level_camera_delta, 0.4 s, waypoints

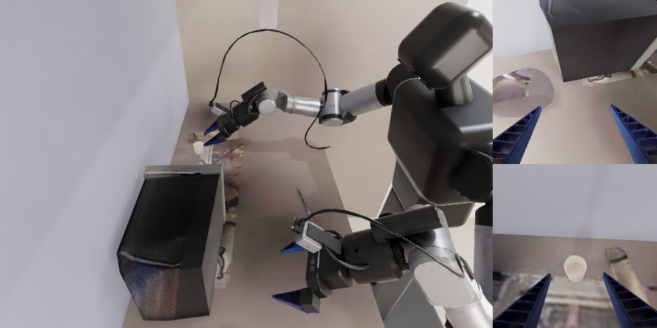R -161 692 990, -86 50 -10, -11 1 99, 77. L 73 567 332, -79 58 20, 25 -1 97, 103. Camera 759, 0 64 77, 100 0 0

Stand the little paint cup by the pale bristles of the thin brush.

R497500498500500500501
